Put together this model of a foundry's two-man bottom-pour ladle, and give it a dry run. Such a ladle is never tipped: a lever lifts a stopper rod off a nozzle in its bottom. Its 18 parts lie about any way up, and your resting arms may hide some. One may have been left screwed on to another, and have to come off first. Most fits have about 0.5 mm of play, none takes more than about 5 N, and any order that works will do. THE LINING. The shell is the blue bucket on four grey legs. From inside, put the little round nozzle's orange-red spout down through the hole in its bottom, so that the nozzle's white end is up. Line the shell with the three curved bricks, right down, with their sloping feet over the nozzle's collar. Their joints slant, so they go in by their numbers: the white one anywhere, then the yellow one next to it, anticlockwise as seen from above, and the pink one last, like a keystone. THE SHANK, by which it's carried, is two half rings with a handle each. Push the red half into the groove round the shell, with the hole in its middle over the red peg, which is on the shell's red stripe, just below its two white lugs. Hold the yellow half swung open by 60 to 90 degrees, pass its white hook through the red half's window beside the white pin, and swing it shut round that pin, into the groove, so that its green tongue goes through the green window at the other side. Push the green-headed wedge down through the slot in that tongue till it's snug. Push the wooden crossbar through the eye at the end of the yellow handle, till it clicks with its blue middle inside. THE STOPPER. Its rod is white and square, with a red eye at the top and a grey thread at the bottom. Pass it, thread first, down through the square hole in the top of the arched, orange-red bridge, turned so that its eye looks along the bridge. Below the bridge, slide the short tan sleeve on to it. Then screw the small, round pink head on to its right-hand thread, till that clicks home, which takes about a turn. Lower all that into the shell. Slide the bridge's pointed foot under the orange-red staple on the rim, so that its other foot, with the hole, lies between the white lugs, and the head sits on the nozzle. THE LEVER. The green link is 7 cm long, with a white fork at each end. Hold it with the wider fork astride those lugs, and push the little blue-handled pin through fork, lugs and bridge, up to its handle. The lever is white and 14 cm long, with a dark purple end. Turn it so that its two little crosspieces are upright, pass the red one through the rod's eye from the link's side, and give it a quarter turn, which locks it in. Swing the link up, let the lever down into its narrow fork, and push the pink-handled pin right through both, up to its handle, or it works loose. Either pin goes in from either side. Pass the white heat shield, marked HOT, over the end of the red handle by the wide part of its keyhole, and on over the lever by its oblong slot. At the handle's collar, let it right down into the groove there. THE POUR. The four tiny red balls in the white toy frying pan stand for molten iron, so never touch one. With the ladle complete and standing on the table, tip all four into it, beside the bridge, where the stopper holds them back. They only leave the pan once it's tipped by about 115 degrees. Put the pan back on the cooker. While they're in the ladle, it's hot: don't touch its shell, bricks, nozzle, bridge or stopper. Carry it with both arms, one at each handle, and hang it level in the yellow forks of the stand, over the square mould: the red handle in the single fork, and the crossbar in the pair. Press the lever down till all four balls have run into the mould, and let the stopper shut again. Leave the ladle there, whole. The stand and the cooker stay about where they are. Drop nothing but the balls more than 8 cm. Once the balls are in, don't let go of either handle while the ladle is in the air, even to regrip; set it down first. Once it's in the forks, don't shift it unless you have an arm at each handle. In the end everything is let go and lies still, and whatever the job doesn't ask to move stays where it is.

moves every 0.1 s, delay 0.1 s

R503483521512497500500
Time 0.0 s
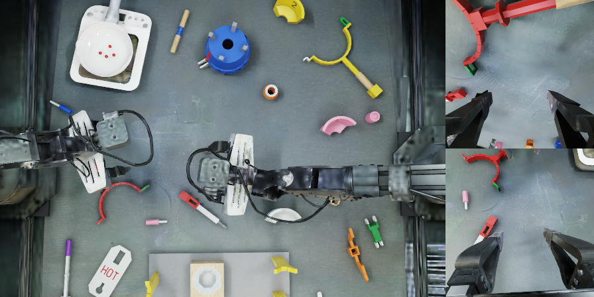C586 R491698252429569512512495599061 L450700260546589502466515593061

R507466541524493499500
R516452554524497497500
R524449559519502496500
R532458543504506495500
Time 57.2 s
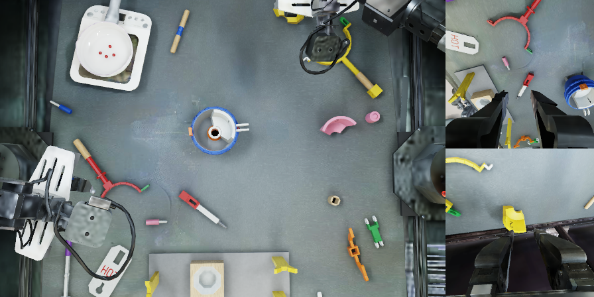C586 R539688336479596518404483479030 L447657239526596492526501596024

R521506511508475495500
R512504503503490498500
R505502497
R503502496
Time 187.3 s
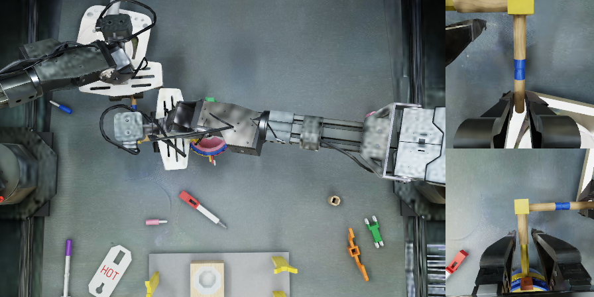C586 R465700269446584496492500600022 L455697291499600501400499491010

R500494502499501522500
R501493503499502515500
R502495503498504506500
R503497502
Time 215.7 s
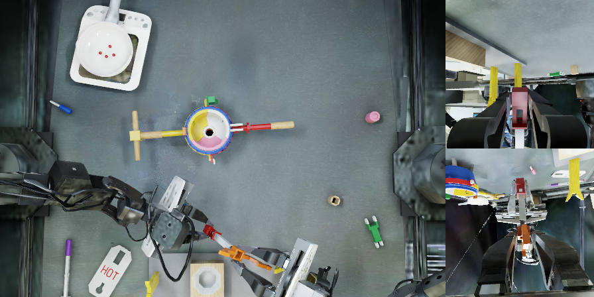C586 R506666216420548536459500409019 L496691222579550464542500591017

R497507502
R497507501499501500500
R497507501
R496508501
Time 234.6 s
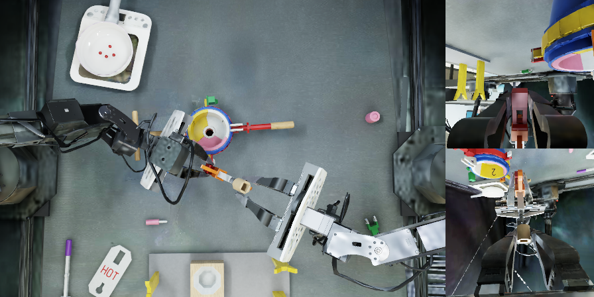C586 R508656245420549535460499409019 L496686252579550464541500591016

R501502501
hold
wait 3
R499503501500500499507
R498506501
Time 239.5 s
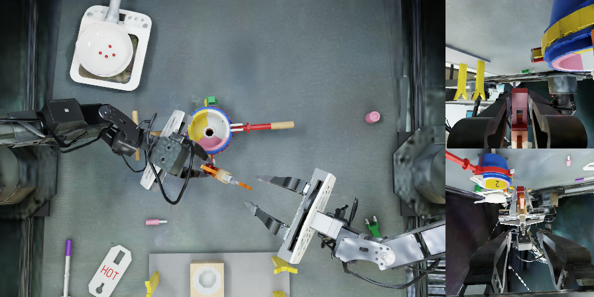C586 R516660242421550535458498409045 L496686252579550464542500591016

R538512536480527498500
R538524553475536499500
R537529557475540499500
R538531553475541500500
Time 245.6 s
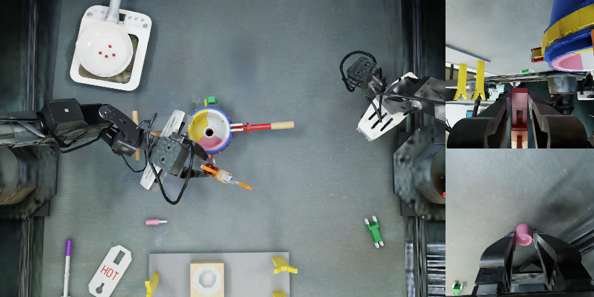C586 R586712281501600500571499570022 L496686252579550464542500591016

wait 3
R500484500 L507493491497494494490
R500484500 L510491488495490491490
R498473501 L514488478492487487490
R497480502 L512489481492486488490
R486467506502498502490 L504501492494480493490
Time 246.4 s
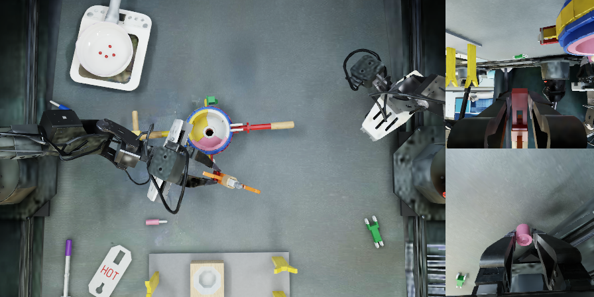C586 R586706281502600499571499570022 L500682248588538471532499595016

R486475505502498502490 L495514503497479499490
R478463507502497503490 L490521508498477502490
R484473505502498502490 L488523509499478504490
R469465506503496504490 L491517505499486503490
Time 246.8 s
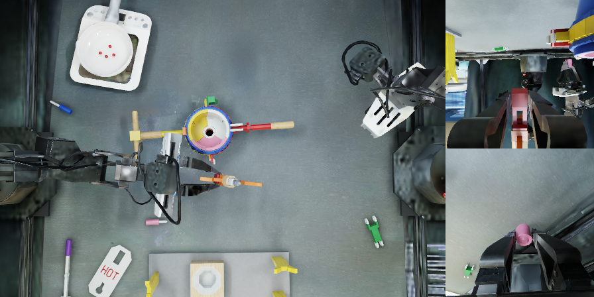C586 R581695282500600501569499572022 L500684248594533496505499600016

R453457506504494505490 L494512502499493503490
R440449503504491507490 L496507502499498502490
R436449498504490508490 L497506501
R436450492504491508490 L497506499
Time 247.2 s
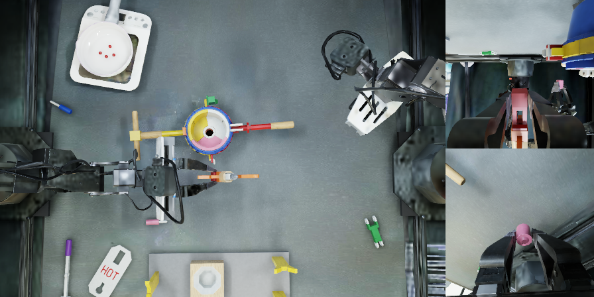C586 R564681283493600504562501578022 L499686249594534501499500600016

R436451486503491508490 L498504499
R437452479503490509490 L498504499
R438452474502491509490 L499503500
R439454467502491510490 L499502499
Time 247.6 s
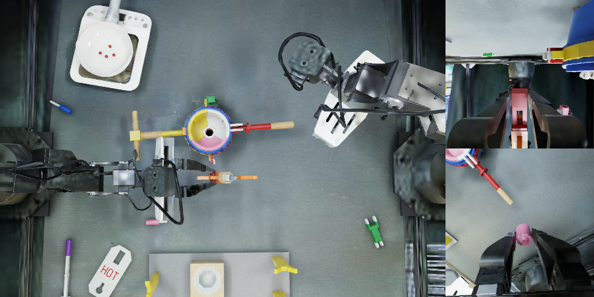C586 R545667277485599506555503584022 L498686248594535501499500600016

R441455463501491510490
R444459456500490510490
R446461452500490510490
R451470452499491509490
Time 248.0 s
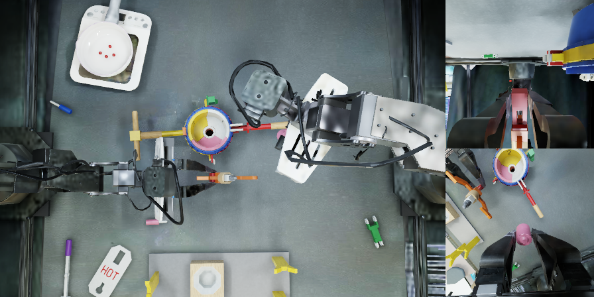C586 R525655263476597504544508589022 L498687248594535500499500600016

R456478453499492509490
R468497471499496506490
R477511485500498505490
R487509497500500504490
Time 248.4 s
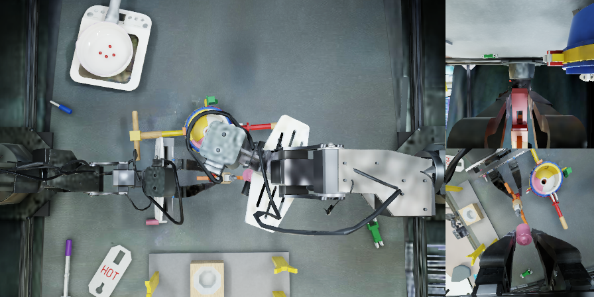C586 R511653248469595500535512593022 L498687248594535500499500600016

R494502500
R498496500
R499496500
R500495500
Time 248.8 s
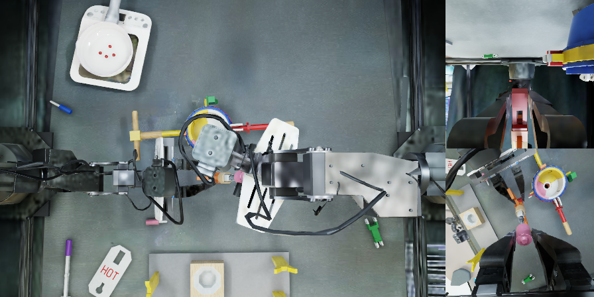C586 R510655248467594500535513593022 L498687248594535500499500600016

R500496500
R500496500
R500496500
R501496500
R501497500
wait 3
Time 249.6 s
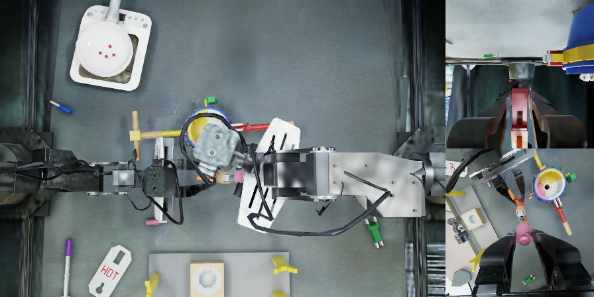C586 R510654248466594500535513593022 L498687248594535500499500600016

hold
R500501500507480500490
R499502500515461500490
R499502500519450500490
R498502499520448500490
R497503499519447500490
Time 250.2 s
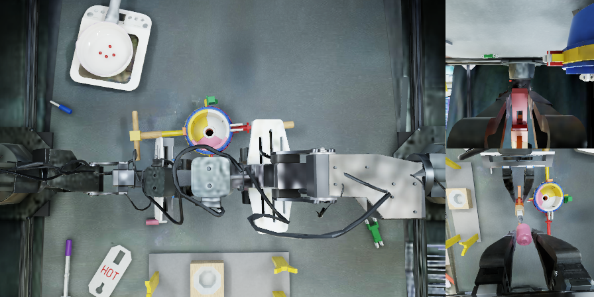C586 R510654249466594501489495599022 L498687248594535500499500600016

R497504499519447500490
R497505499520447499490
R498505498520447499490
R498506497520447499490
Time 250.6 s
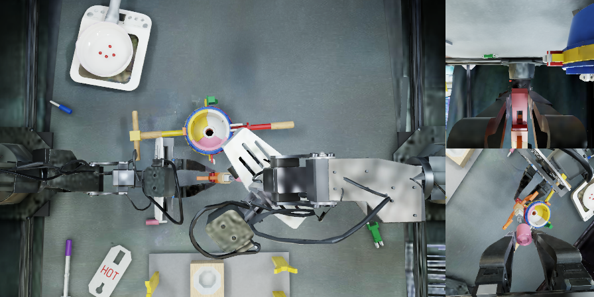C586 R509654250465594501425471559022 L498687248594535500499500600016

R498506497519447499490
R499505497519447499490
R499504498519447499490
R499503497519448500490
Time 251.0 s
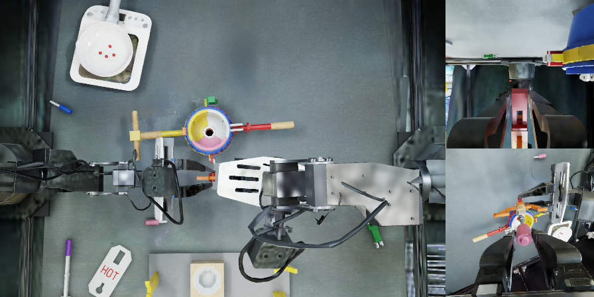C586 R508655250464593501407464499022 L498687248594535500499500600016

R499504496519448500490
R499504497519447499490
R499504497520447499490
R500504497519448499490
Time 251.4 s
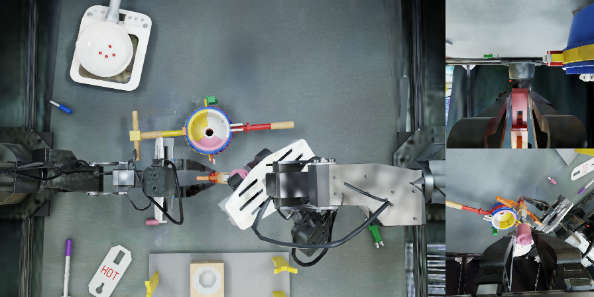C586 R507656249464593500431473433022 L498687248594535500499500600016

R500504497519448499490
R501503498512467499490
R501504499505486499490
R501503500501497499490
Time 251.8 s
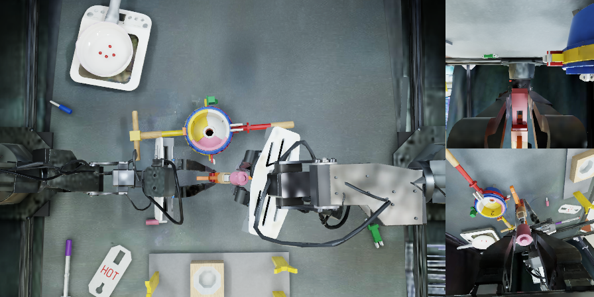C586 R507656248464593499475490404022 L498687248594535500499500600016

R501502500
R501503500
R501502500
R501502501
R501502500
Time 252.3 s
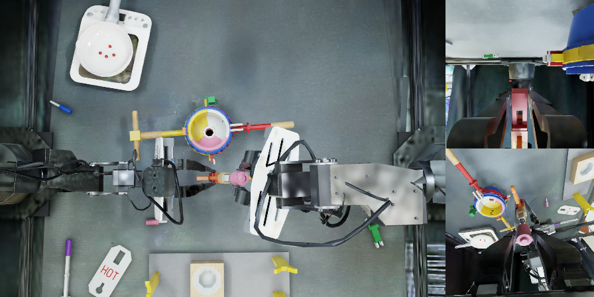C586 R507656248464593499477490403022 L498687248594535500499500600016

R500502500
R500502500
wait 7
R499502500
R498504500
R498506500
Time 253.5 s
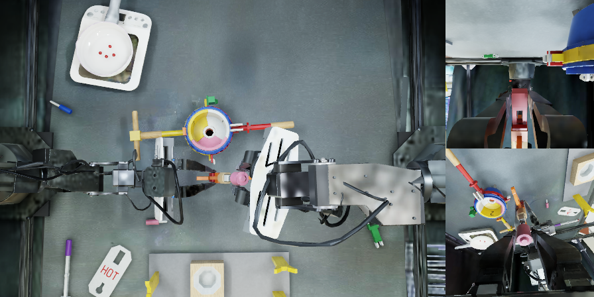C586 R507657248465594499477490403022 L498687248594535500499500600016

R498507500
R498507500
R497507500
R497506500
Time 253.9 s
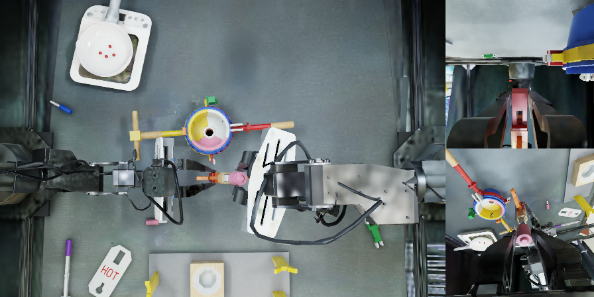C586 R506659248465594499477490403022 L498687248594535500499500600016

R497506500
R498504500
R499502500
hold
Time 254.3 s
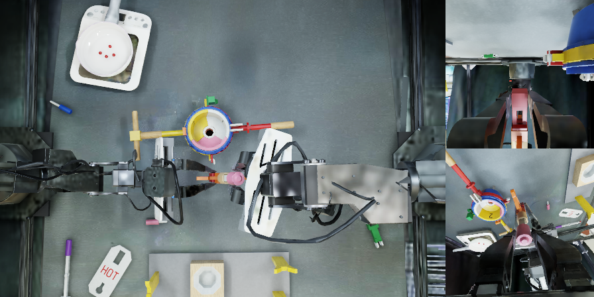C586 R505661248465594499477490403022 L498687248594535500500500600016

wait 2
R500500501494517500505
R500500501487534500500
R500501500484543500500
R500500499483545500500
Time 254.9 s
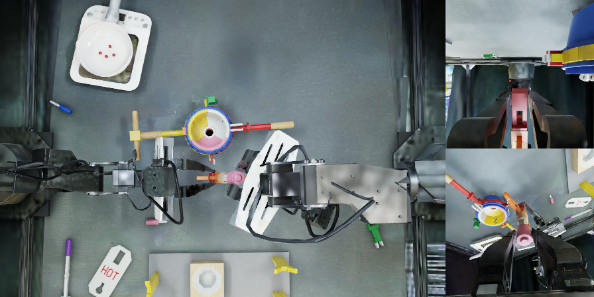C586 R505661248464593499452481414022 L498687248594535501499500600016

R499500499483545500500
R499499499483545500500
R499499499484545500500
R499499499484545500500
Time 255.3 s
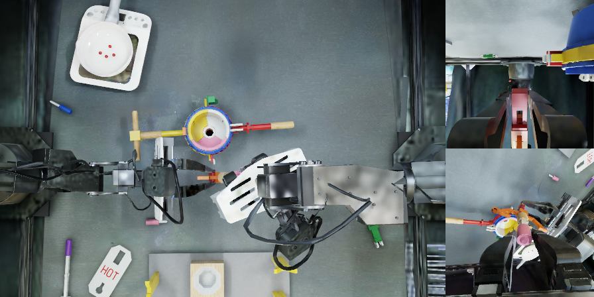C586 R506662249464593500411466468022 L498687248594535501499500600016

R499499499484543500500
R499499499485541501500
R498499498487534500500
R498499498489528500500
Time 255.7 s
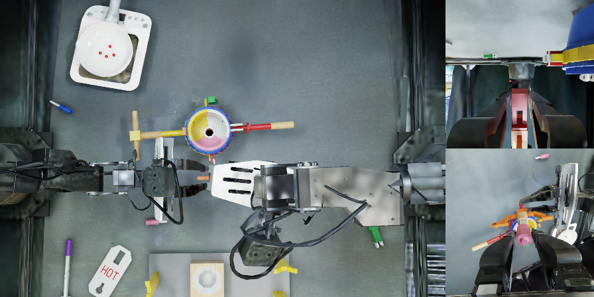C586 R506662249465594501408465517022 L498687248594535501499500600016

R498499499491523500500
R498498499492522501500
R498498499492522501500
R498498499492522501500
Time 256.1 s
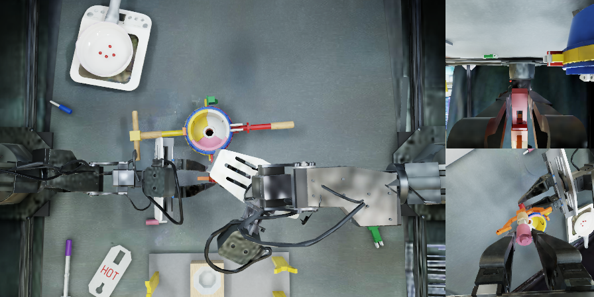C586 R506663248465594502419469550022 L498687248594535500500500600016

R498499499492521500500
R498498500492521501500
R498498499491521501500
R498498499491522501500
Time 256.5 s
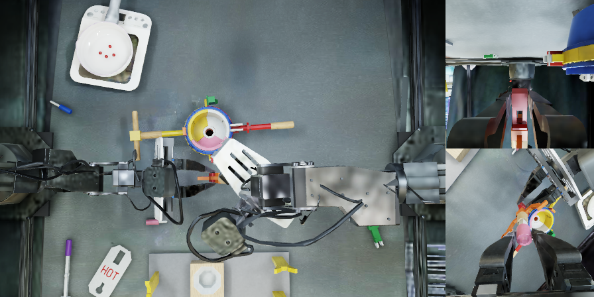C586 R506663248466594502433474570022 L498687248594535500500500600016

R498499499491522500500
R498499499491522500500
R498498499492521501500
R498498499492521501500
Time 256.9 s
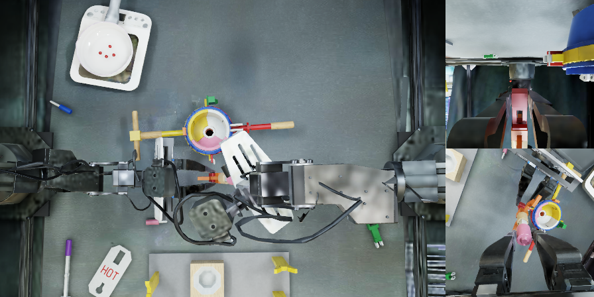C586 R506663248466594502458483589022 L498687248594535500500500600016

R498498499492521501500
R498498499492522501500
R497498499491522501500
R497498499492521501500
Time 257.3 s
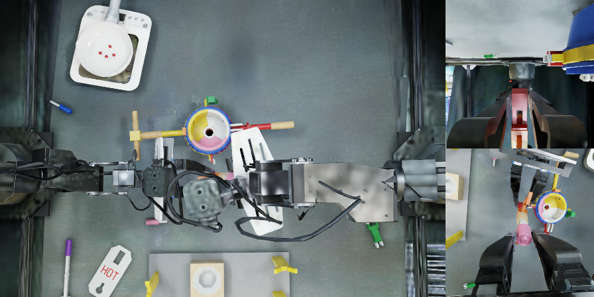C586 R507663248466594502483492598022 L498687248594535500500500600016

R497498499492521501500
R497498499492521501500
R498498499491521501500
R497498500492521501500
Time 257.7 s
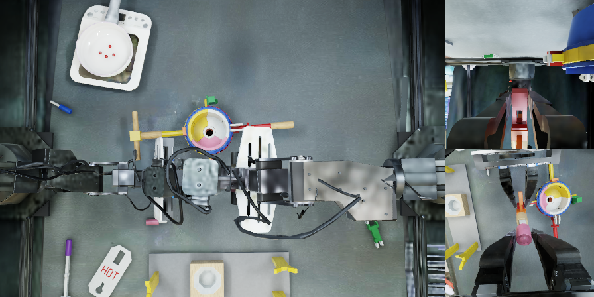C586 R507663248467594501506501600022 L498687248594535500500500600016

R497498499492522501500
R497498499492521501500
R497498499492521501500
R497498500492521501500
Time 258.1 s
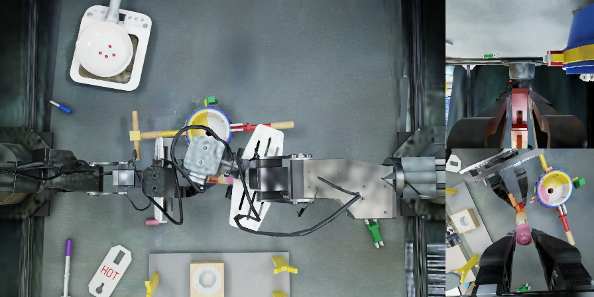C586 R507663248467595501533510594022 L498687248594535500500500600016

R497498500492521501500
R497499500492521501500
R497499500492522501500
R498498500492522502500
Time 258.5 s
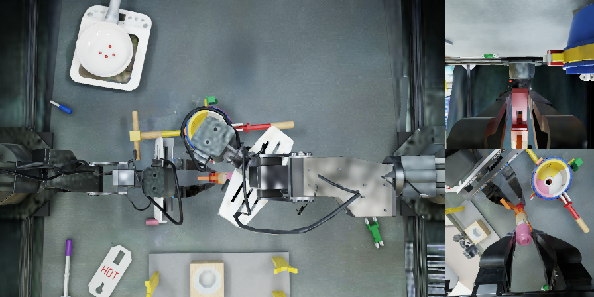C586 R506663248468595500559520578022 L498687248594535500500500600016

R498499499492521502500
R498498500492521502500
R498498500492521501500
R498498500492521501500
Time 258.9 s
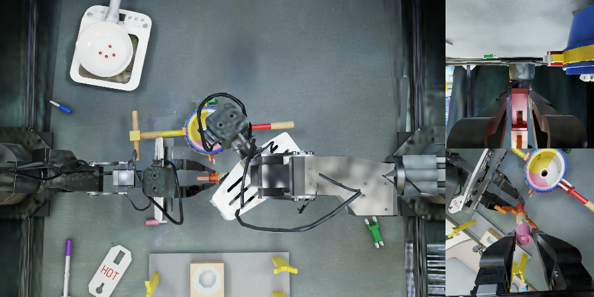C586 R506663247468595500577527557022 L498687248594535500500500600016

R498498501492521501500
R500500500500500500500
R500500500500500500500
hold
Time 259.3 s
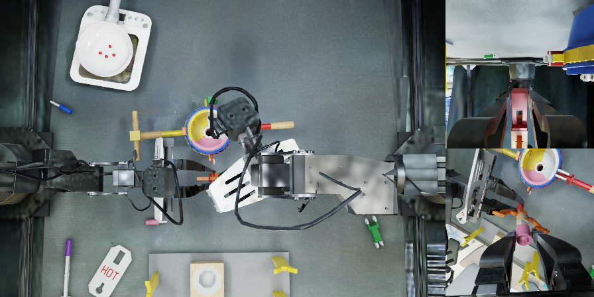C586 R506663247467595499583529548022 L498687248594535500500500600016

hold
hold
hold
R500499500498505500500
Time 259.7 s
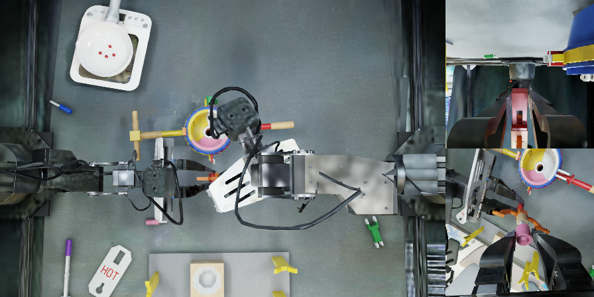C586 R506663247468595499584529546022 L498687248594535500500500600016

R500499500497509500500
R500498500495512500500
R501498500495513500500
R501498500495513500500
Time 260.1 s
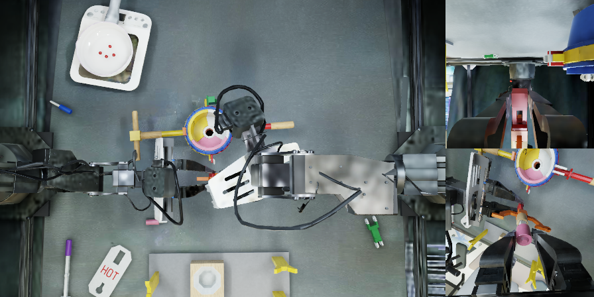C586 R506663247468595499589531535022 L498687248594535500500500600016

R501498501495513500500
R501498501495513501500
R501498500495513501500
R501497501495513501500
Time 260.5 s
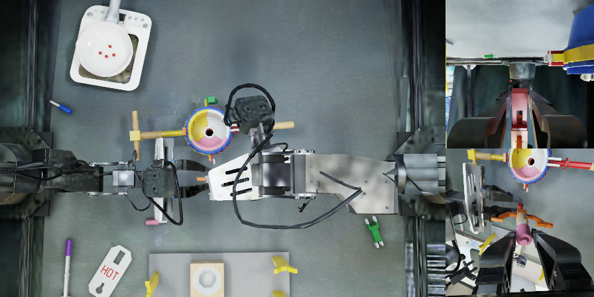C586 R506663247467595498593532516022 L498687248594535500500500600016

R500500500500500500500
R500500500500500500500
hold
hold
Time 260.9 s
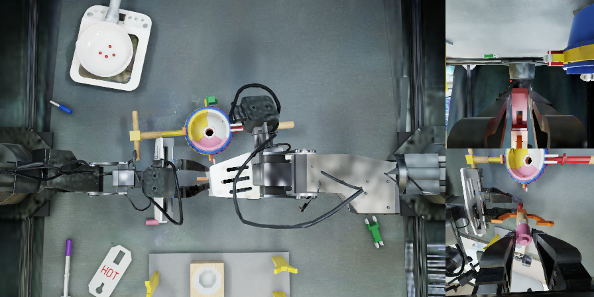C586 R506663247467594498594533512022 L498687248594535500500500600016

hold
R500499500500500500514
R500499500500500500513
R500499500500500500509
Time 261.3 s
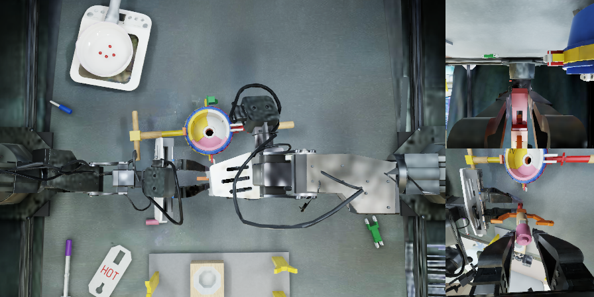C586 R506664247468595498594532512033 L498687248594535500500500600016

hold
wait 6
R504487500
R509475500
R525461504502501506486 L506495496515507495490
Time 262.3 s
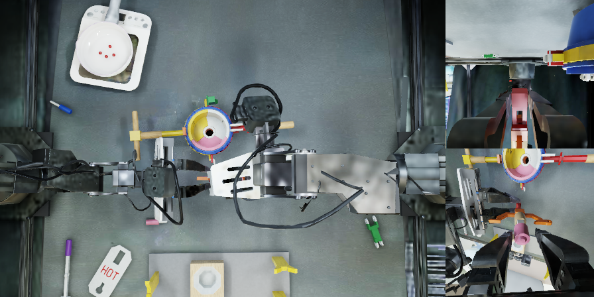C586 R507663247469595498594531512034 L498687248594535500500500600016

R538453507504501511486 L512491492529515491490
R530470514508501522491 L515488486538521487490
R514491519512502532500 L515487484539521486490
R490511512512497538500 L514487482538520485490
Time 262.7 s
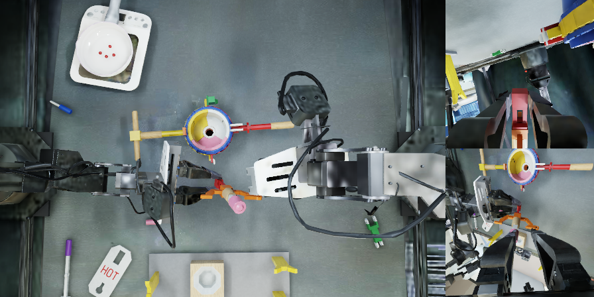C586 R517651251448585506585551512021 L502684244596525491518460590017

R476519502511492540500 L512487480538520484490
R474523480502488540500 L509488477538521482490
R478523463495485539500 L507489476537520481490
R489520450489481537500 L504489475536520479490
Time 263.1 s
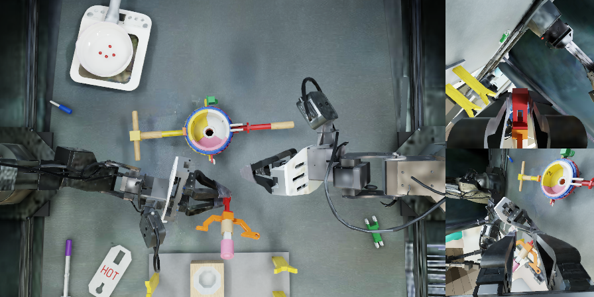C586 R510657249417556503555581521021 L505680237596515477526423559017

R499519445486479534500 L501490473535520478490
R511520437485473530500 L497491472534519476490
R519521433484470526500 L495493471533519475490
R508532441484472517500 L496496481520512484490
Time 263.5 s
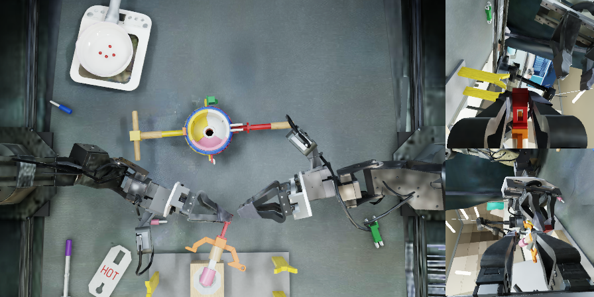C586 R510664228406513469510599512021 L505676226589503454506400506016

R495541450485476509500 L499498493507505493490
R493531471491486504500
R496512486496494503500 L501500502
R499501494499498502500 L501501502
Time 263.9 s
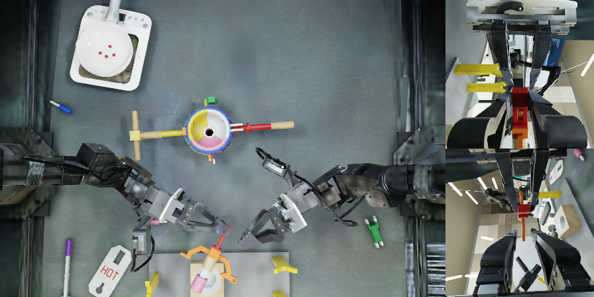C586 R509675216414501450502600499021 L504676224586501450501400500016

R500499496 L501500502
R500500497 L501501502
R500500497
R500499498
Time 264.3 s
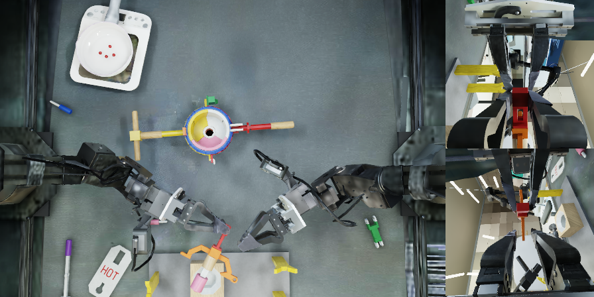C586 R509675216414500449501600499021 L504676224587501450501400500016

R500499498
hold
hold
hold
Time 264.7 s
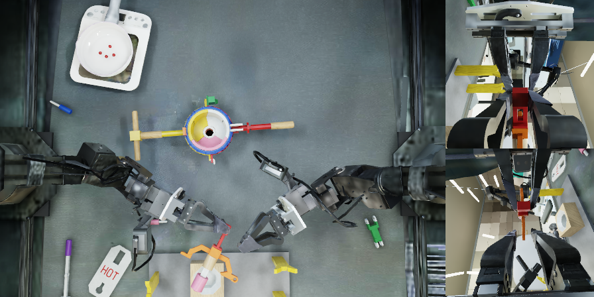C586 R509675215414500449500600499021 L504676224587500450501400500016

hold
R495501497500497499500
R489501494501494499500
R486501494501495499500
R486502496
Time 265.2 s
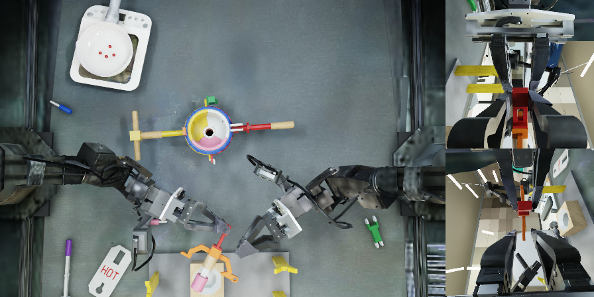C586 R507675212417501444500600501021 L504676224587500450501400500016

R487502497
R488501497
R490500495
R490499494
